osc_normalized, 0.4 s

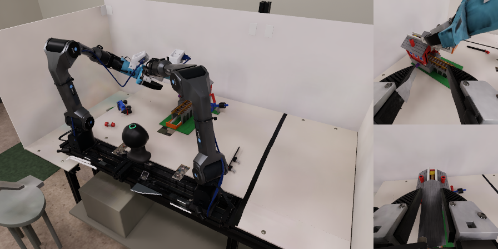R 407 24 337, 86 -5 -50, -5 -100 2, 43. L 347 133 315, 45 -77 -45, -86 -51 0, 69. Camera -543 -509 840, 71 40 -57, 49 -87 0

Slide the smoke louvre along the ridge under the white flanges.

[0.037, 0.003, -0.004, 0.000, 0.000, 0.000, 1.00, 0.000, 0.000, 0.000, 0.000, 0.000, 0.000, -0.50]
